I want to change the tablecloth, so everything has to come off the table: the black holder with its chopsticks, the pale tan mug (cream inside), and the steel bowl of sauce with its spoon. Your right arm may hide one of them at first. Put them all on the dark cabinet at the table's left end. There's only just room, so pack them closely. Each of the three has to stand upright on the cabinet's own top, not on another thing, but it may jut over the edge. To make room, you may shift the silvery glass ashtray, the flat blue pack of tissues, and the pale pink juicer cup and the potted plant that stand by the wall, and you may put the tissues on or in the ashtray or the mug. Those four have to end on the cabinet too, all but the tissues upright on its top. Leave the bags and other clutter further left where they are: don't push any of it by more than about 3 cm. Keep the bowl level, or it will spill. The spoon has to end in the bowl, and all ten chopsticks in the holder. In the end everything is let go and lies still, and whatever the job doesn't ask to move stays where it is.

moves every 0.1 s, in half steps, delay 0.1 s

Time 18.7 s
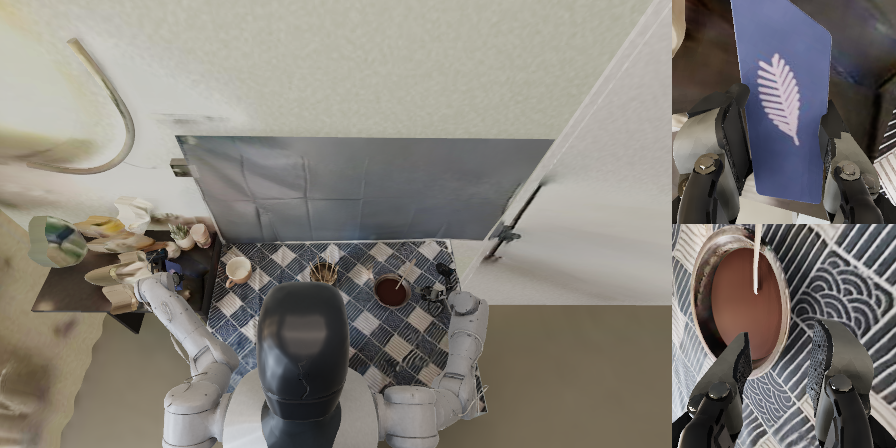C555 R593838402449566555578563496036e593786297 L355824408484583554596499529039e418787317

L461502449500536500490
L455504441500532500490
L453502437498530501490e426502450
L452502436498528501490e418500441
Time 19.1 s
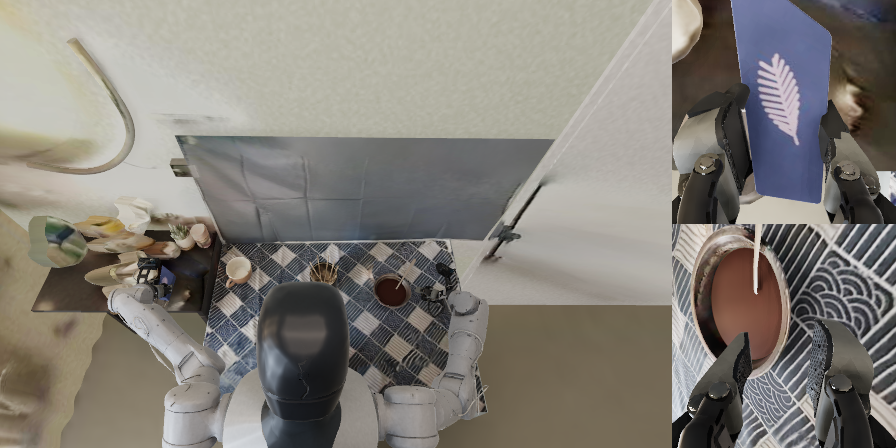C555 R593838402449566555578563496036e593786297 L349824398500582557600499503039e408787312

L450506430497530502490
L464514447497522499490
L469522456495516503490
L487526475497510502490e447484443
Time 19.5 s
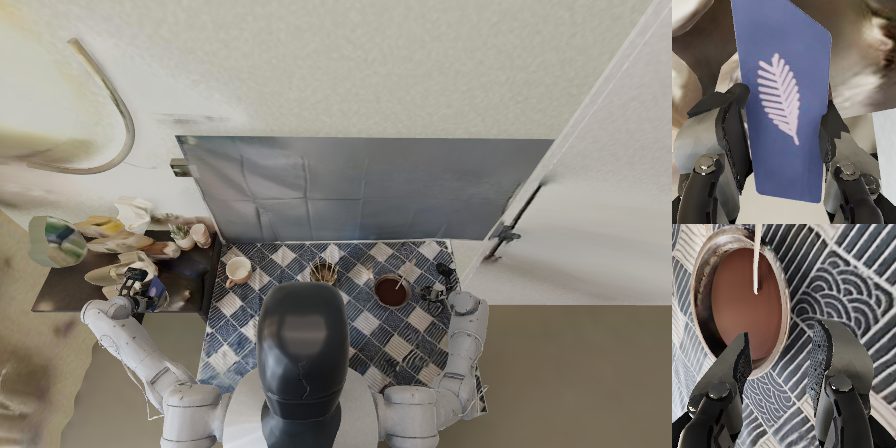C555 R593838402449566555578563496036e593786297 L342824387510582557599499484039e392786300

L493526485495504503490e466488462
L500518493496502500519
L500508496497500499519
L499486498500500500516
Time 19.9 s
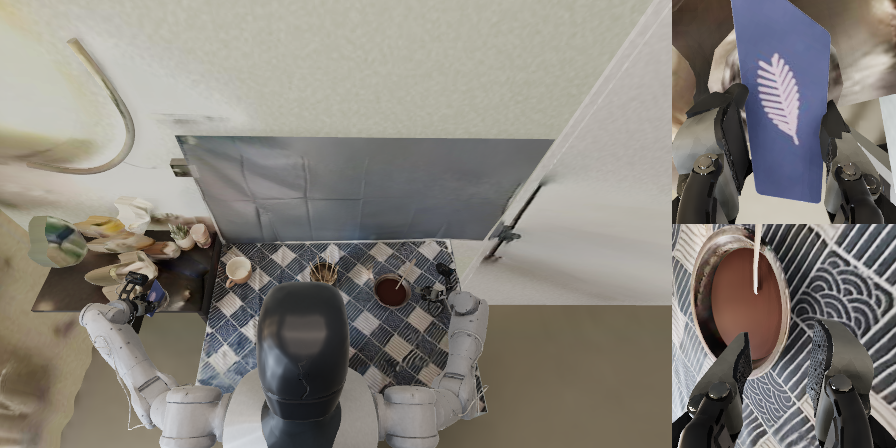C555 R593838402449566555578563496036e593786297 L341828385511583555598499481047e385783293

L499470498e467480471
L521460508501506502500e463478464
L544468510499516506500
L553476516502516503500
